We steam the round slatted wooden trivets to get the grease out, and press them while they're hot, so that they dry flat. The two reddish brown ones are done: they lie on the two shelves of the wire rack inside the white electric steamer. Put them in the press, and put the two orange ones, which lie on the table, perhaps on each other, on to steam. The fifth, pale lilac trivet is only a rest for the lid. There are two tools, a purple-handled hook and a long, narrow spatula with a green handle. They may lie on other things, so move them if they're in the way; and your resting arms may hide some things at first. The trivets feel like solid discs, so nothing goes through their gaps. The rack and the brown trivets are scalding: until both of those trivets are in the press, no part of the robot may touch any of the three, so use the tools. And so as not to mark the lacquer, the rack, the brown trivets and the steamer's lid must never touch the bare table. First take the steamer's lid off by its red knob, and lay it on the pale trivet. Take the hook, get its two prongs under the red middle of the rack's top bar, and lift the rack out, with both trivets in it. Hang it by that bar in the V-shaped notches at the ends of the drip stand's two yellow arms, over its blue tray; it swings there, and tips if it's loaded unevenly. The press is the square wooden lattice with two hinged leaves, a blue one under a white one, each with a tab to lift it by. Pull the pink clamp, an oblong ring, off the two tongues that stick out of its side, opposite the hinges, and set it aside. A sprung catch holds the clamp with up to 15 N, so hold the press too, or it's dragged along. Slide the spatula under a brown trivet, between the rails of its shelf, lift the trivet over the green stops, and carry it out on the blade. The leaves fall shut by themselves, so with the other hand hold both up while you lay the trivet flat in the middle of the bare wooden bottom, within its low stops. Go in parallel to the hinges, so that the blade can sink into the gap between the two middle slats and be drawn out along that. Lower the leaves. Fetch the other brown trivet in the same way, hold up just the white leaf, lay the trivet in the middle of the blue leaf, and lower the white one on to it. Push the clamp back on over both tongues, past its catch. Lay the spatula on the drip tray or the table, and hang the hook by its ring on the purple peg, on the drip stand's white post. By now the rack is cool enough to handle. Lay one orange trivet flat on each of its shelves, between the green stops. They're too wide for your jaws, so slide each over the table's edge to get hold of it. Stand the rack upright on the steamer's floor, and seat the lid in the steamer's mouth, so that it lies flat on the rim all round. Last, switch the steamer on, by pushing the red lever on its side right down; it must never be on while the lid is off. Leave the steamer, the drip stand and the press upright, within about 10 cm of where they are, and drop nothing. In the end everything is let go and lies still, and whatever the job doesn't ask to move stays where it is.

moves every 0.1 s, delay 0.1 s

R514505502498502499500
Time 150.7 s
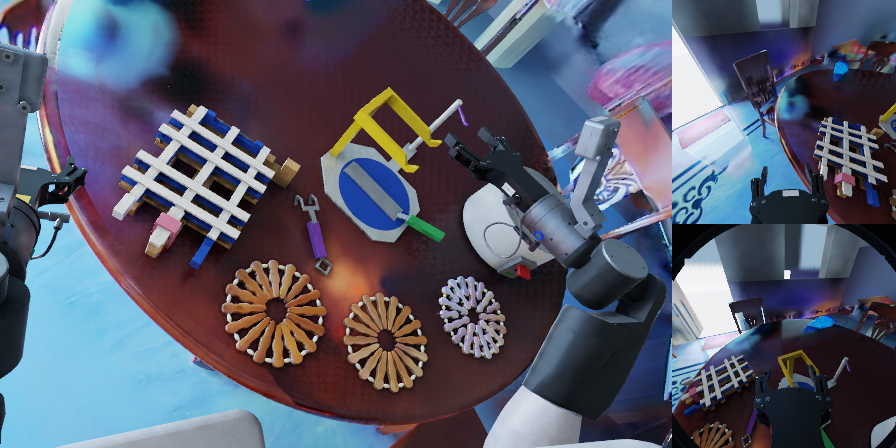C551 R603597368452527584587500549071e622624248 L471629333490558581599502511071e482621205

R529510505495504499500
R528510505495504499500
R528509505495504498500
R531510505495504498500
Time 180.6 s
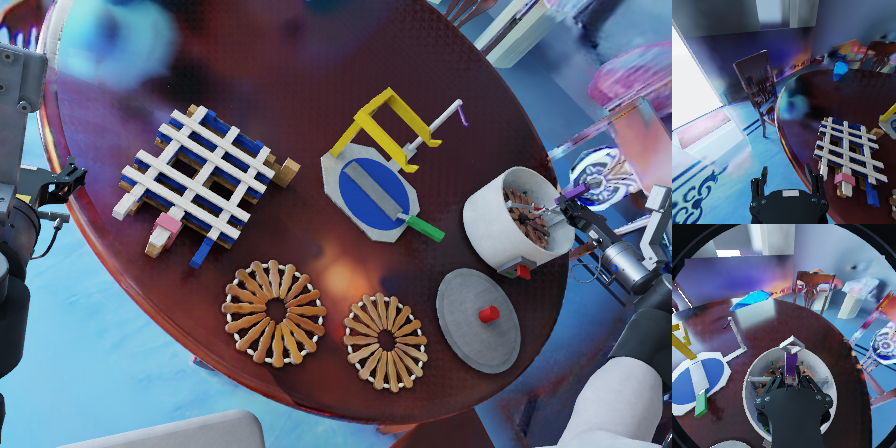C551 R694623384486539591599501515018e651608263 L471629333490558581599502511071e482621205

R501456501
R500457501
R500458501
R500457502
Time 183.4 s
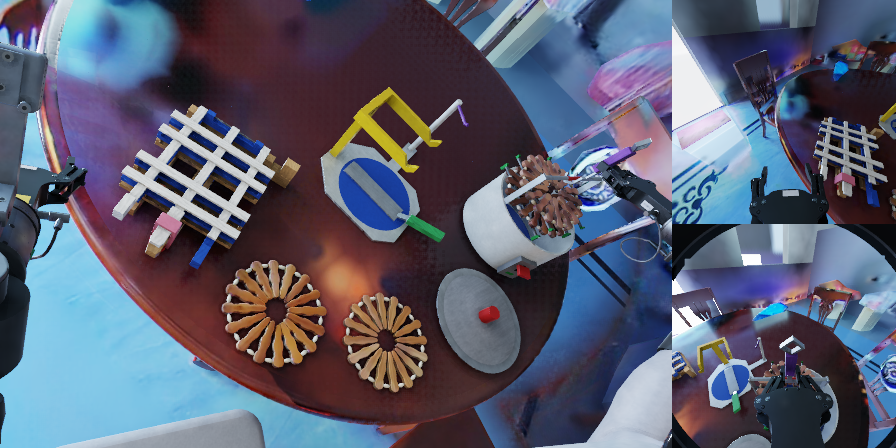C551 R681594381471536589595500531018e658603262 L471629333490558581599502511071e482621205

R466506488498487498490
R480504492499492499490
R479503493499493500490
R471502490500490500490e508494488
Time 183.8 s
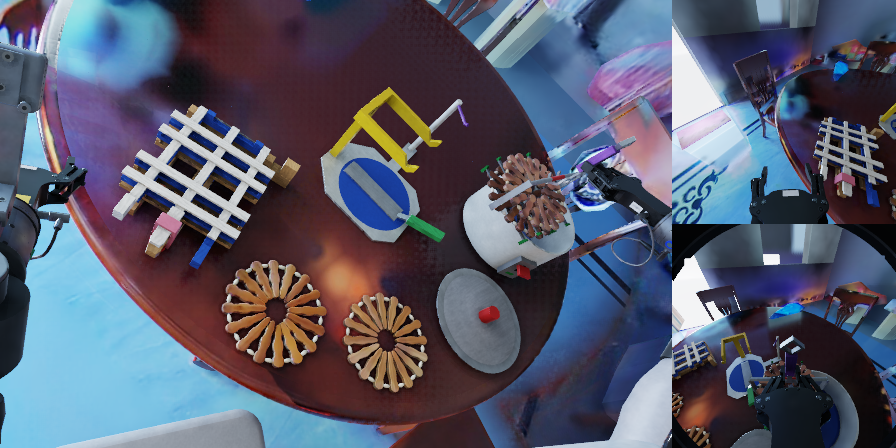C551 R670595377459537583590500544018e660601258 L471629333490558581599502511071e482621205

R463502488500487500490e511491486
R480507492498493498490
R479505493499492499490
R471503490500489500490
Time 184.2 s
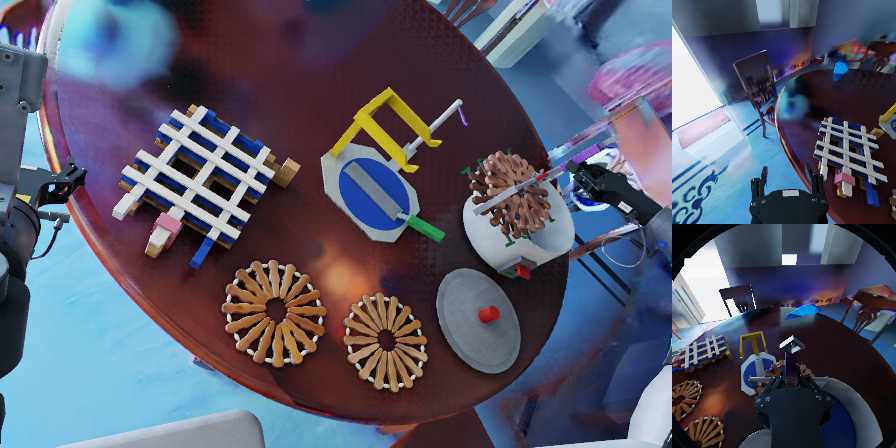C551 R658595374448537577583500556018e663599254 L471629333490558581599502511071e482621205

R469503490499489500490e510489492
R473508492499490500490e512486492
R475517492499489498490
R477526493499489499490
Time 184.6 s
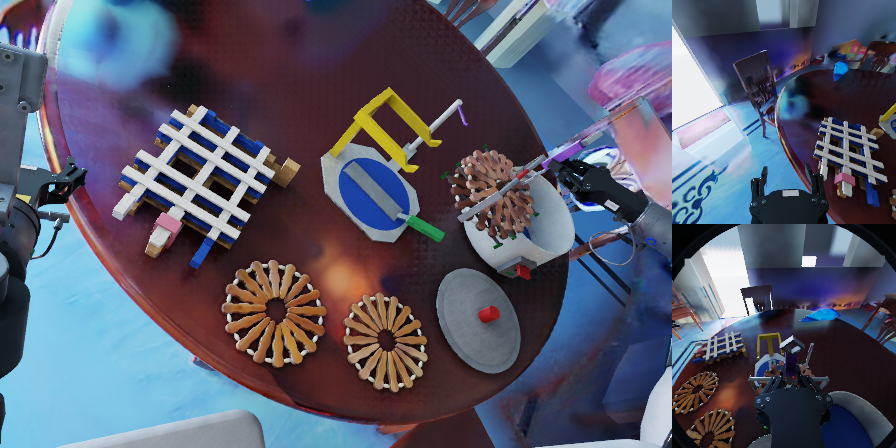C551 R646596370436536568572499569018e665596253 L471629333490558581599502511071e482621205

R479531495499490500490
R489520498499495501490e508489498
R486517503499496501490e510486501
R481525505498494498490
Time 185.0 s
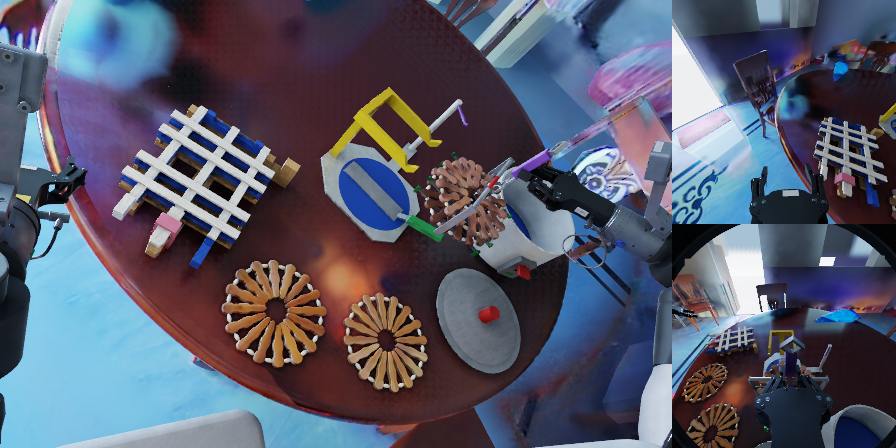C551 R638604369428536560564499577018e666595253 L471629333490558581599502511071e482621205

R473521511498495500490
R472506519
R482499515e502494511
R481498515e502493511
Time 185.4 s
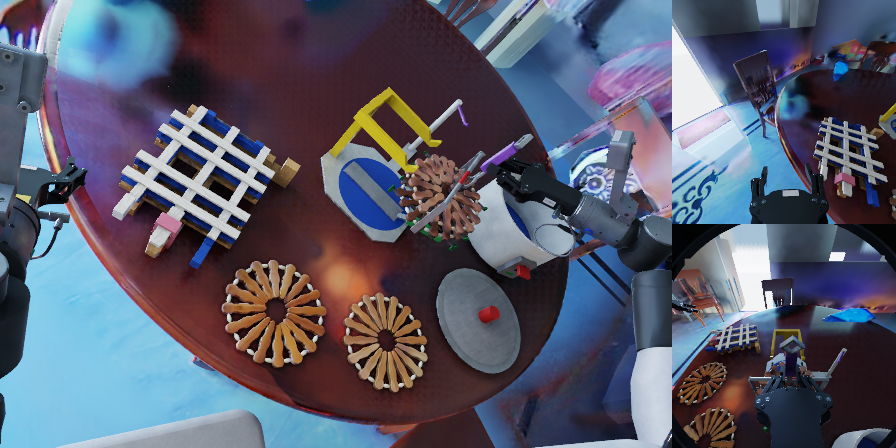C551 R628610374425537555560500580018e667593258 L471629333490558581599502511071e482621205

R479502517
R481501513
R485498512
R486500512
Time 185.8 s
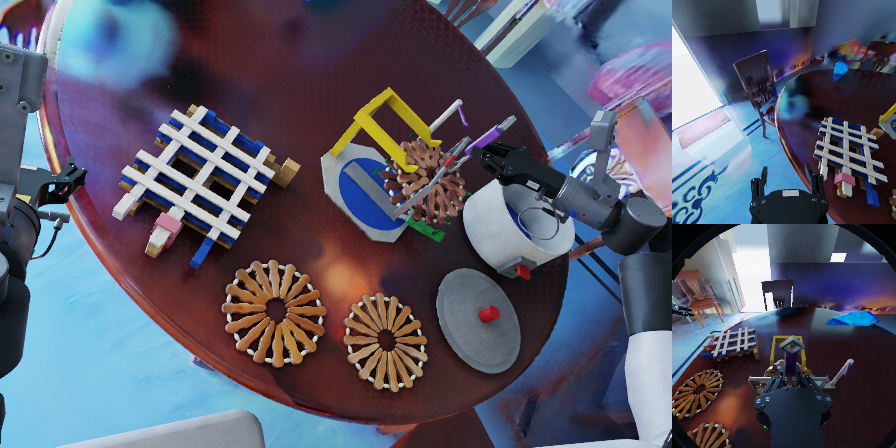C551 R621610380425537555559500580018e666592263 L471629333490558581599502511071e482621205

R487500511
R489500509
R492500508
R493501506
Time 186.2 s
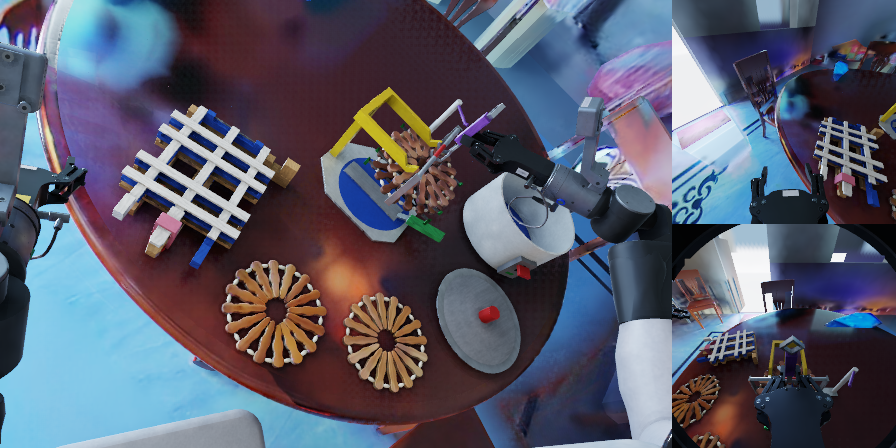C551 R616610383425537555559500581018e665592267 L471629333490558581599502511071e482621205

R495501506
R495501505
R495501505
R494501505
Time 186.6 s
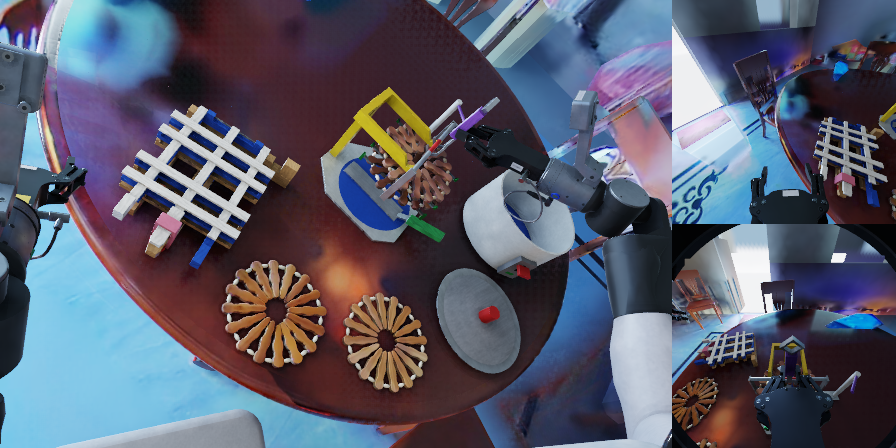C551 R613610385425537555559500581018e664593268 L471629333490558581599502511071e482621205

R496501504
R499501502
R500502502
R500502501
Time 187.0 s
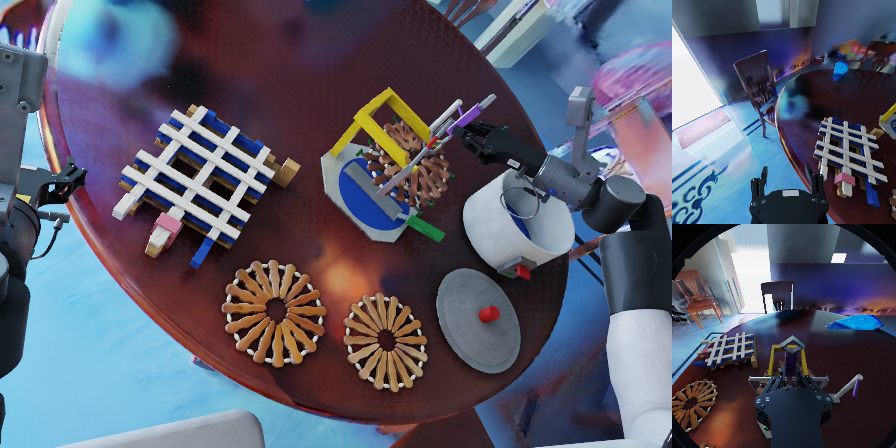C551 R612610386425537555559500581018e663593269 L471629333490558581599502511071e482621205

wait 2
R500507501
R500514501
R500518501
R499519501
R499520501
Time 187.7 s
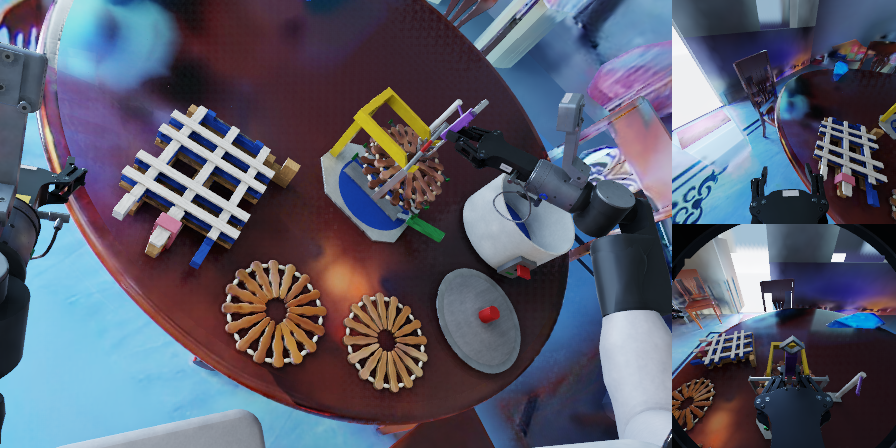C551 R612614386425537555559500580018e662595270 L471629333490558581599502511071e482621205

R500520500
R501516500
R501514499
R502510498
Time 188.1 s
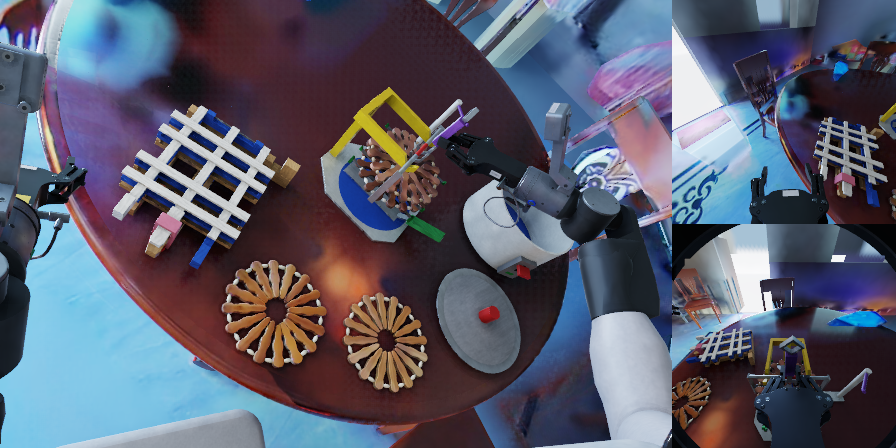C551 R612619387425536556559499580018e661596269 L471629333490558581599502511071e482621205

R504508496
R511507491
R516506487
R512506491
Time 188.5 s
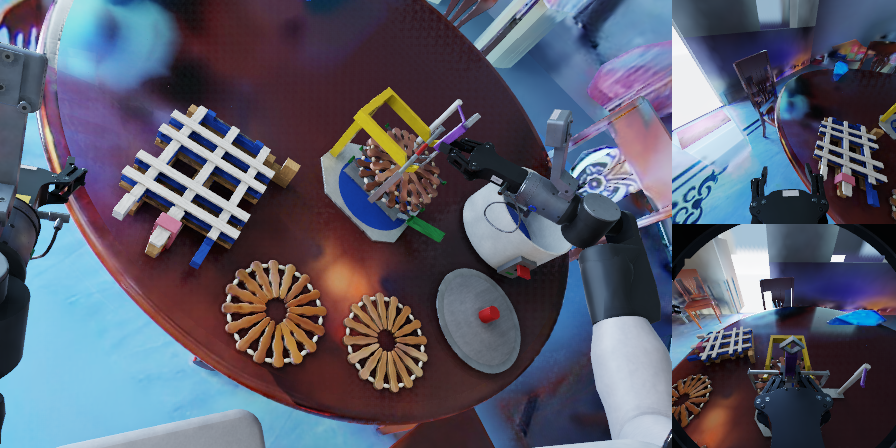C551 R614620385425536556560500580018e661596268 L471629333490558581599502511071e482621205

R510504493
R511501493
R509502495
R513497495
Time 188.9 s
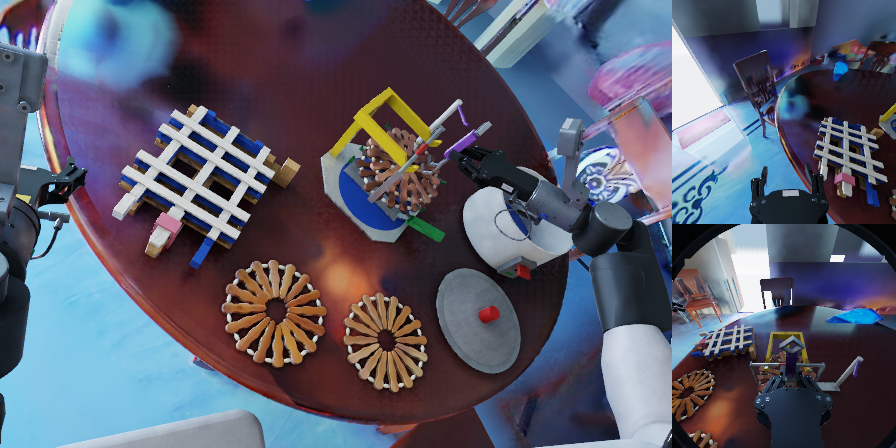C551 R618619382425536556560500580018e663595265 L471629333490558581599502511071e482621205

R520490494
R516494497
R507503499
R502506498
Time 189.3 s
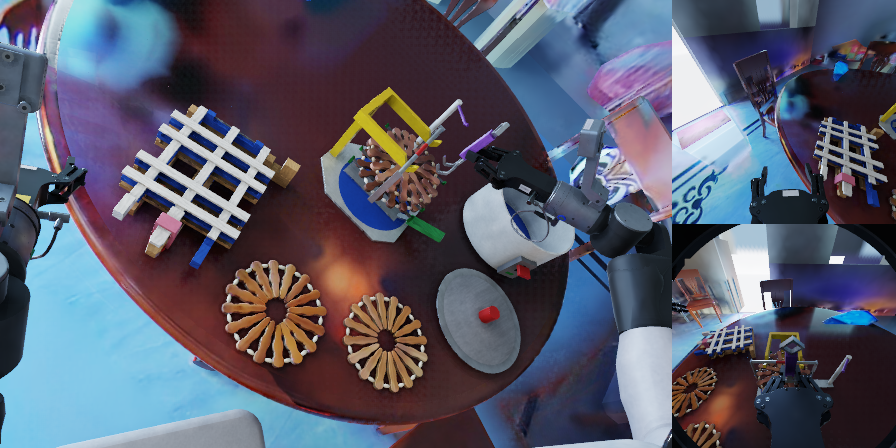C551 R623615381425536556560499580018e665592264 L471629333490558581599502511071e482621205

R501506498
R501506498
R501505499
R501505499
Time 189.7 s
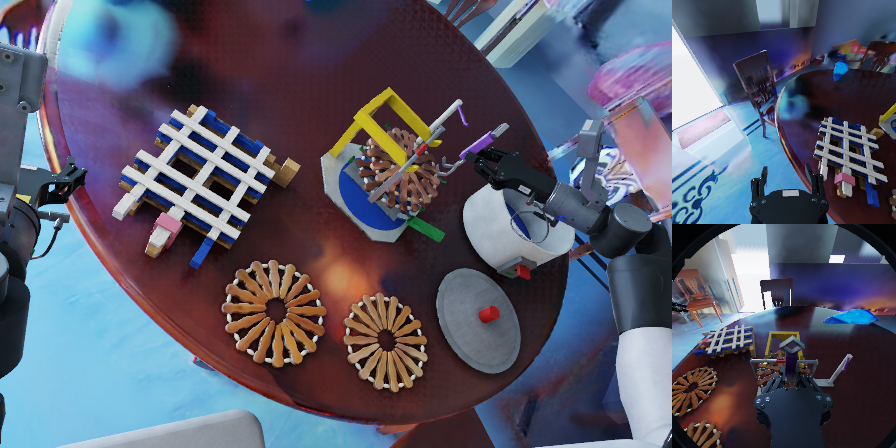C551 R623616381425536556560499580018e665592264 L471629333490558581599502511071e482621205

R501505499
R501505499
R501505499
R501504499
R501502499
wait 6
R510499511498503498490
R521498522497506497490
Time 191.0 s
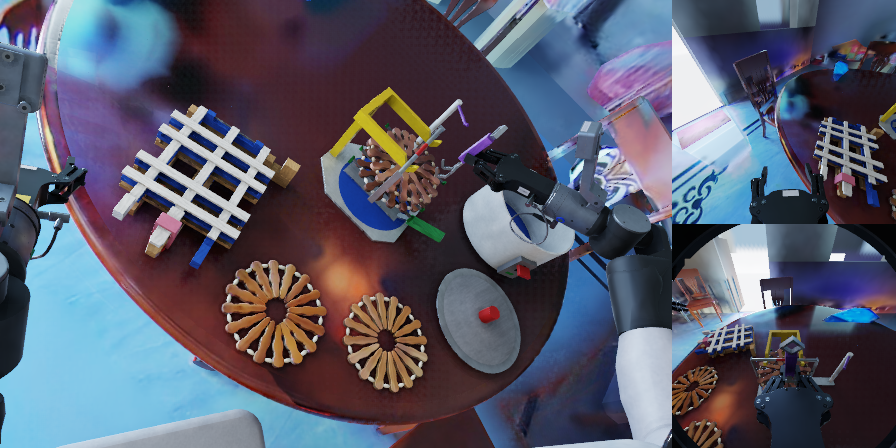C551 R624617381426538556560501580018e665592265 L471629333490558581599502511071e482621205

R517494520499505498490
R517494521499505498490
R521496525497506497490
R525493529497507497490
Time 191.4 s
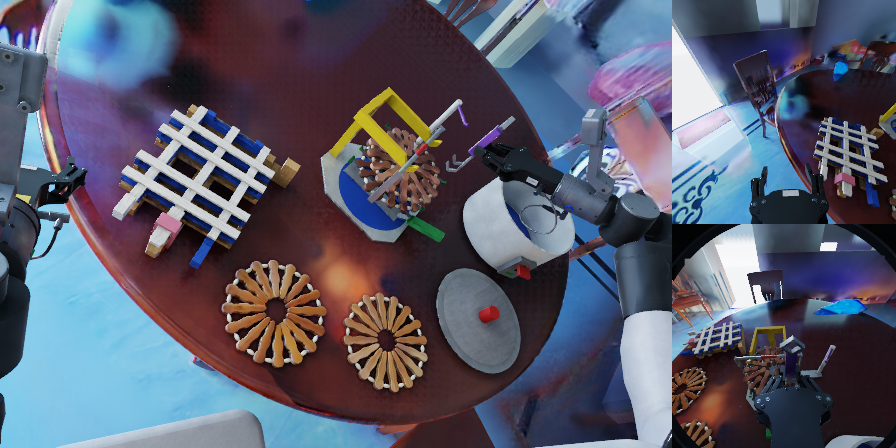C551 R632617389432543559566502575018e665590270 L471629333490558581599502511071e482621205

R524495529498508497490
R523500530497508497490
R517502524498507497490
R508511519498507498490
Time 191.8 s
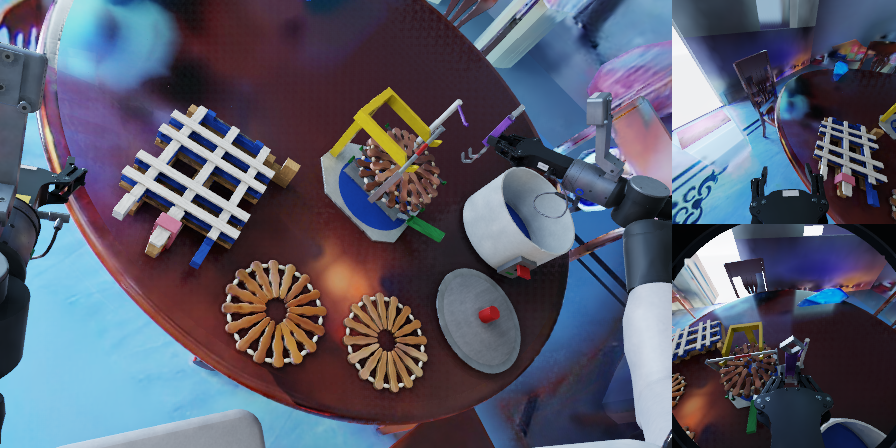C551 R643618399441550564574502567018e662587279 L471629333490558581599502511071e482621205

R505525516497507498490
R501526512497506498490
R497526509498506498490
R494528506498506498490
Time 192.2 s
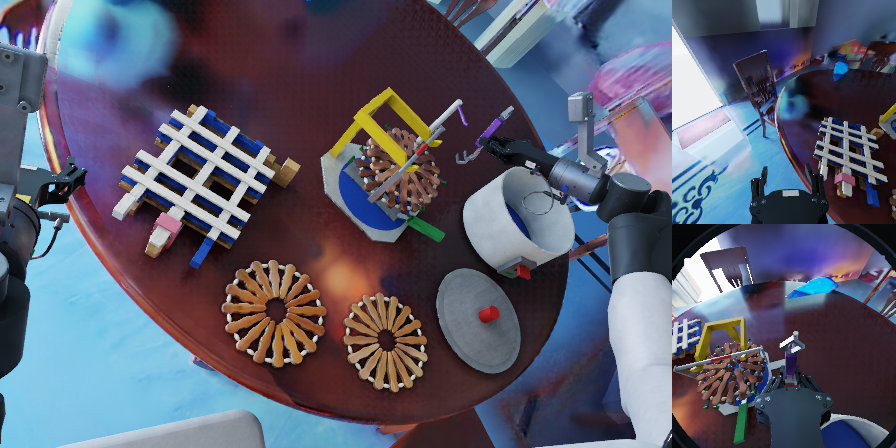C551 R646627405450554567581501559018e659588283 L471629333490558581599502511071e482621205

R492530502497505498490
R493524501498504498490
R493519500499503499490
R493515499499502499490
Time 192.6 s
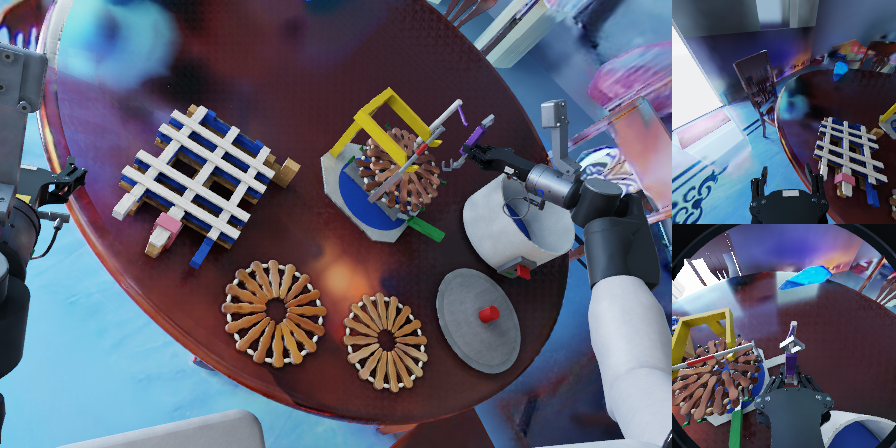C551 R644637407457558569585500553018e656592282 L471629333490558581599502511071e482621205

R494512499
R495508500500502500490
R496507500
R495507499499501500490
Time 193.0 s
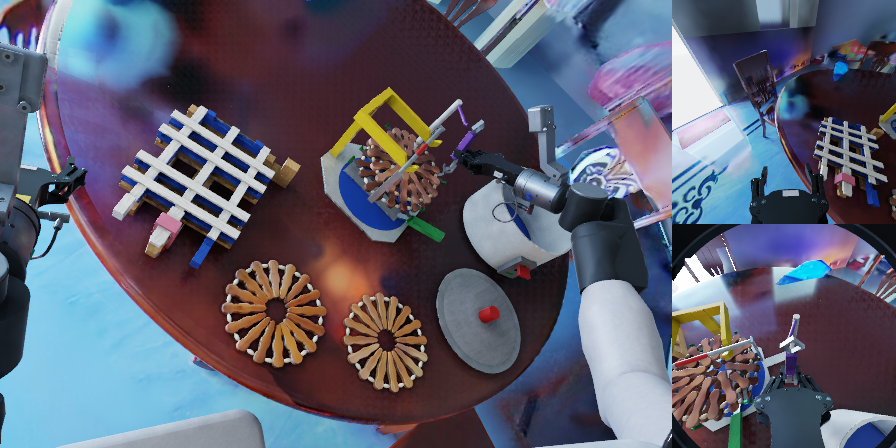C551 R643642406459559570586500551018e655594281 L471629333490558581599502511071e482621205

R495507500
R495506500500501499490
R496506500
R497503499
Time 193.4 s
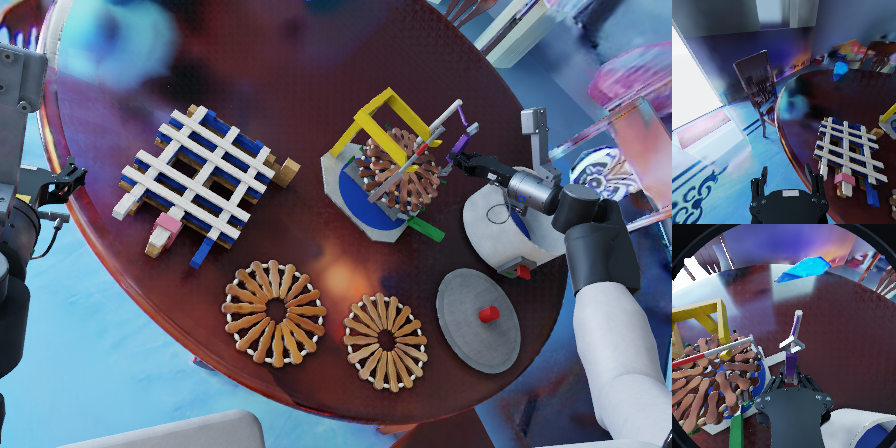C551 R642644406461560570587500549018e655595281 L471629333490558581599502511071e482621205

hold
hold
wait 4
R497500506
R496500511
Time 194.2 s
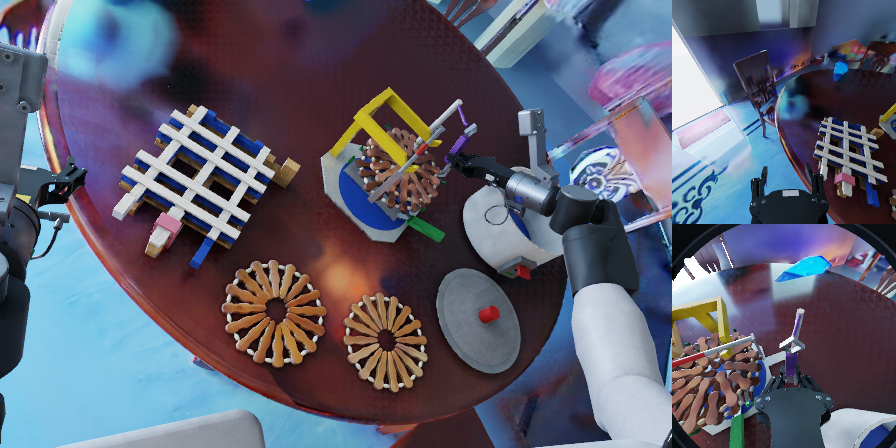C551 R641645406461560570587500549018e654596281 L471629333490558581599502511071e482621205

R496501513
R496501512
R496502511
R496502510
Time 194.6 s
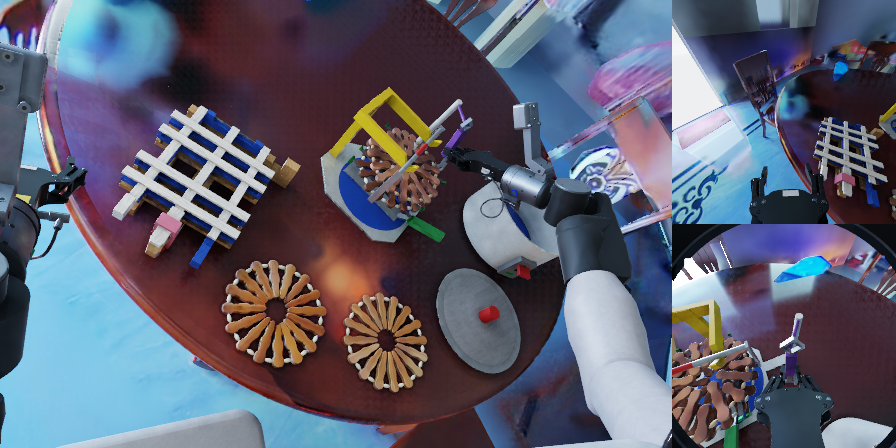C551 R640646411461560570587499549018e651595286 L471629333490558581599502511071e482621205

R497502508
R498501504
R498501504
R498502505
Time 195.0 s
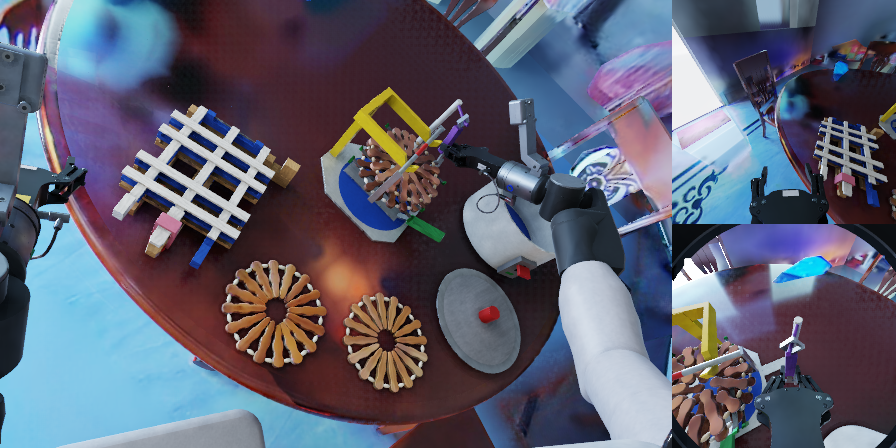C551 R640647413461560570587499549018e649594289 L471629333490558581599502511071e482621205

R497502506
R498502506
R499502503499500500517
R499501500499500500517
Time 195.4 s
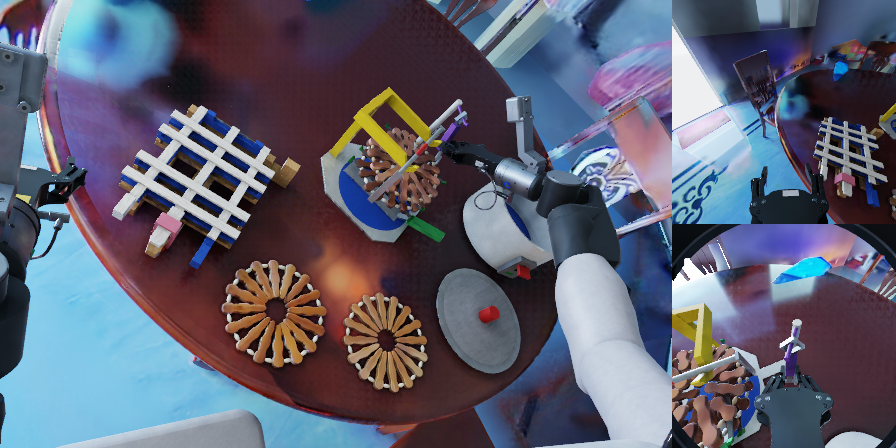C551 R639647415461560570587499549019e647593291 L471629333490558581599502511071e482621205

R499501499499500500514
hold
hold
hold
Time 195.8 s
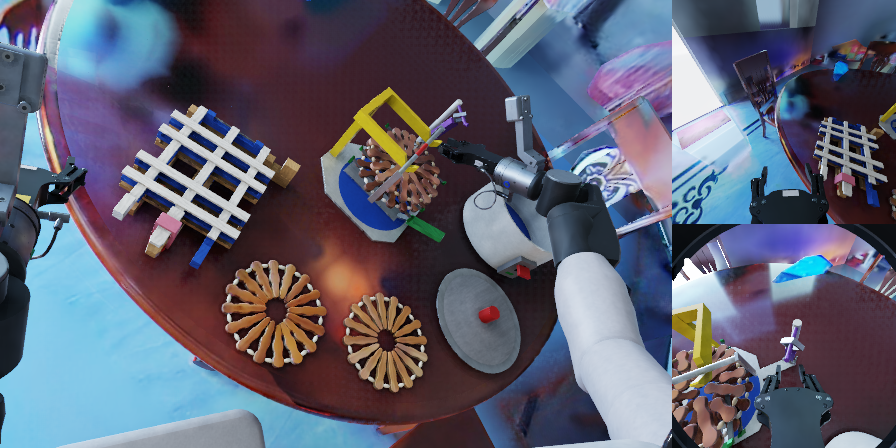C551 R639648415461560570587500549033e647593292 L471629333490558581599502511071e482621205

hold
hold
hold
hold
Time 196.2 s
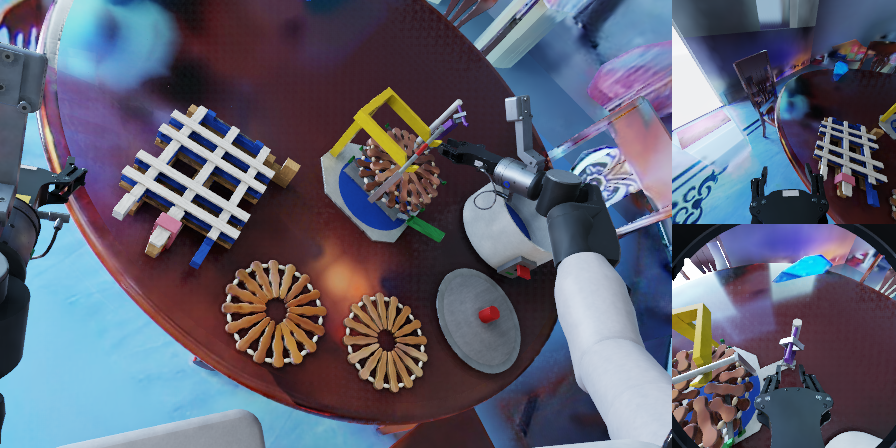C551 R639648415461560570587500549033e647593292 L471629333490558581599502511071e482621205

hold
hold
hold
hold
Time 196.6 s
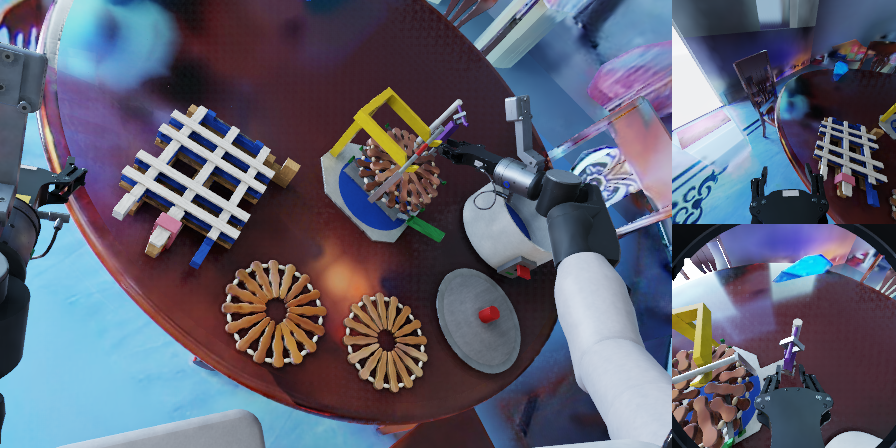C551 R639648415461560570587500549033e647593292 L471629333490558581599502511071e482621205

hold
hold
hold
hold
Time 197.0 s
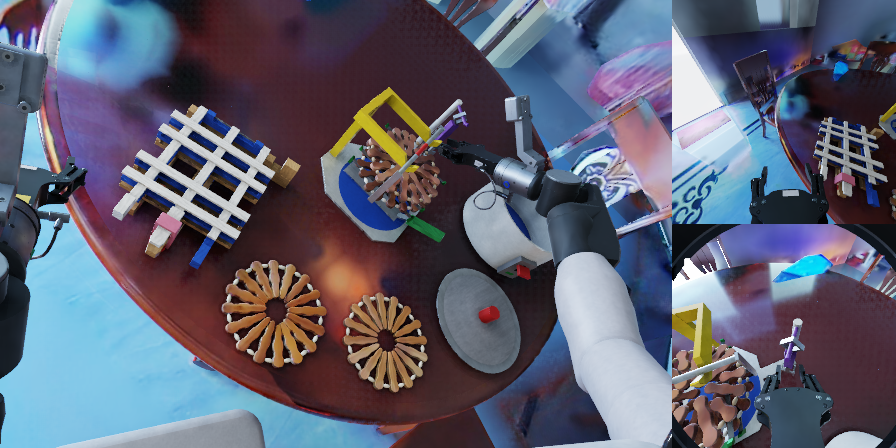C551 R639648415461560570587500549033e647593292 L471629333490558581599502511071e482621205

hold
hold
hold
hold
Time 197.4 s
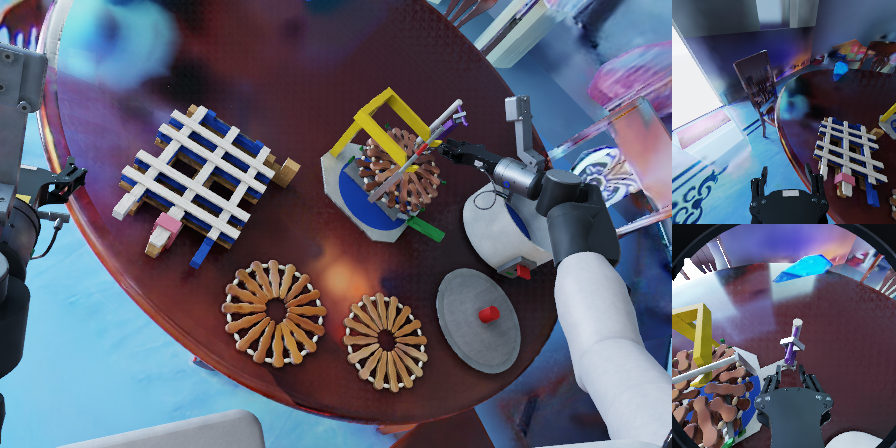C551 R639648415461560570587500549033e647593292 L471629333490558581599502511071e482621205

hold
hold
hold
hold
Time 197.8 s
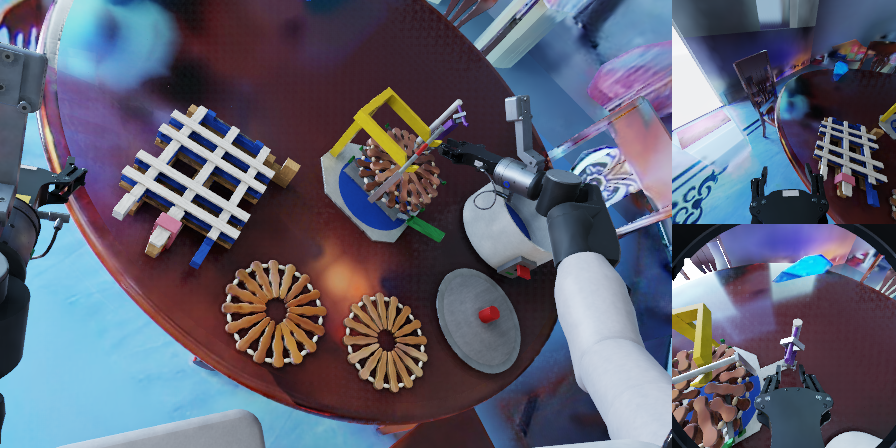C551 R639648415461560570587500549033e647593292 L471629333490558581599502511071e482621205

hold
hold
hold
hold
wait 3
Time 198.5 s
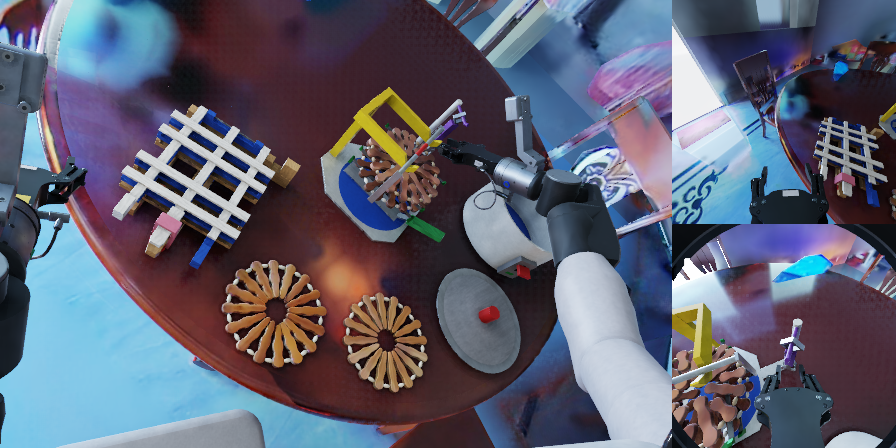C551 R639648415461560570587500549033e647593291 L471629333490558581599502511071e482621205

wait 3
R507491491
R513481481
R515486484
R509487481500499498500
R504481476499498498500
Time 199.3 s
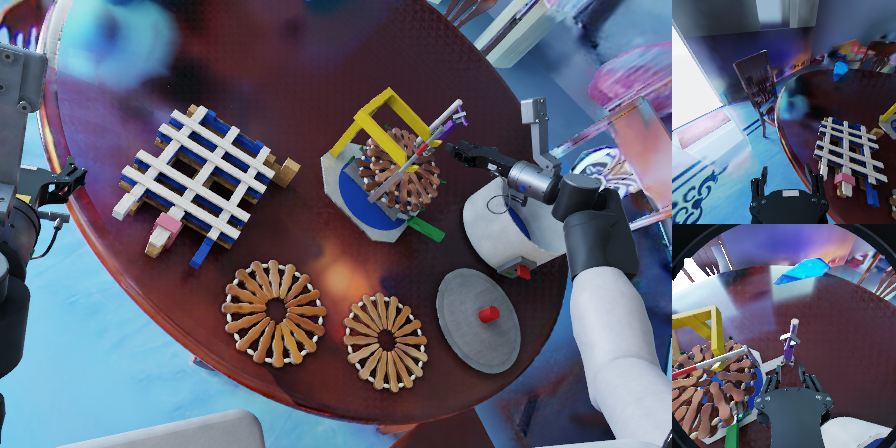C551 R641642410460560569587500549033e653593285 L471629333490558581599502511071e482621205

R507476473499497497500 Le491497498
R506487483499498497500 Le490497498
R501487482499498497500
R495482476498497497500
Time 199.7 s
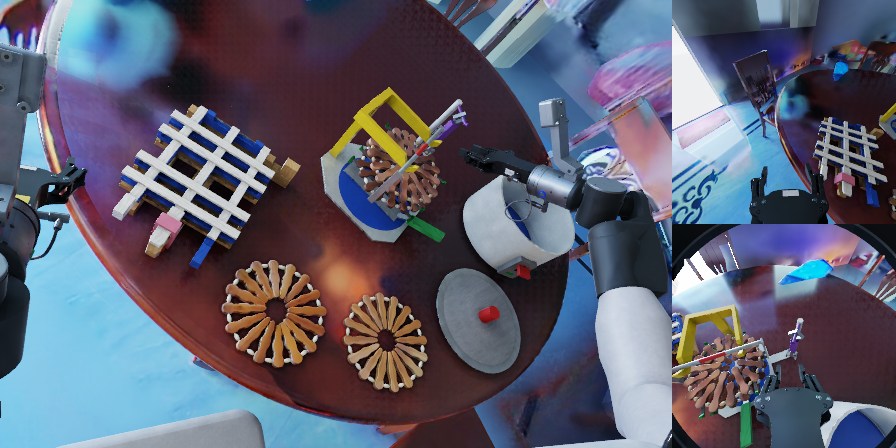C551 R642634401460562567585499552033e660592277 L471629333490558581599502511071e480621205

R496476472498496496500
R498487482499497497500
R493491482499497497500 Le491497499
R486490475498496498500 Le489496498
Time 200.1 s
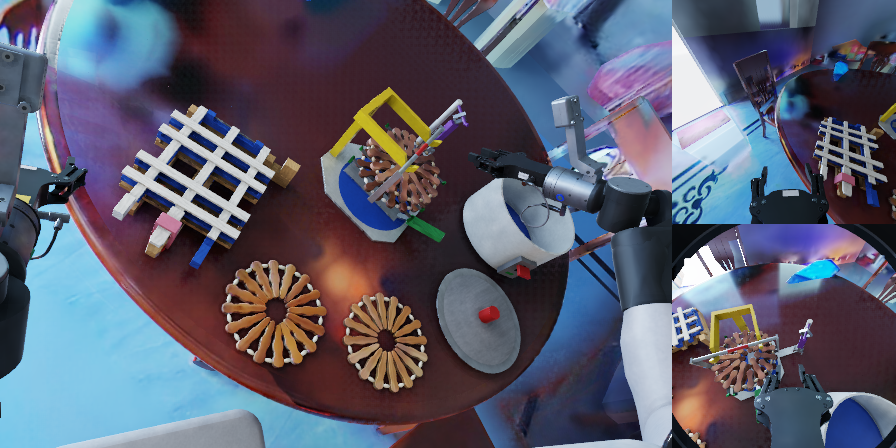C551 R640627393459565564583497556033e666589270 L472629333490558581599501511071e480620205

R483486472499495497500
R491494482499497497500
R487497482498497497500
R481496477498496497500
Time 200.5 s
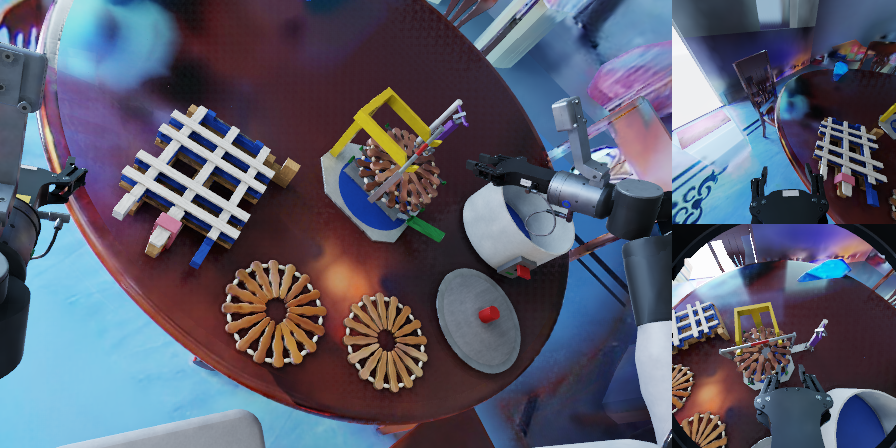C551 R633623384458568560580496560033e669587264 L471629333490558581599502511071e477619204

R475493474499495497500 Le491496499
R486497483499497498500e500504492 Le489495499
R484498483499497499500
R478497478498496499500
